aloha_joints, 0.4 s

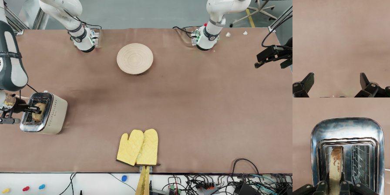R joints -7 22 -4 -100 2 124 -7, 649 -631 199, 0 0 -100, -4 -100 0, 16. L joints 3 1 -10 -84 2 85 -3, 547 483 503, -4 4 -100, -4 -100 -3, 85. Camera 826 28 938, -33 -2 -94, 0 100 -2
[0.048, 0.021, -0.171, -1.473, 0.034, 1.483, -0.048, 1.00, -0.118, 0.391, -0.065, -1.752, 0.038, 2.158, -0.120, 0.19]

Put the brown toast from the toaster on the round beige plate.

[0.048, 0.021, -0.171, -1.473, 0.034, 1.483, -0.048, 1.00, -0.118, 0.376, -0.064, -1.773, 0.035, 2.160, -0.117, 0.00]
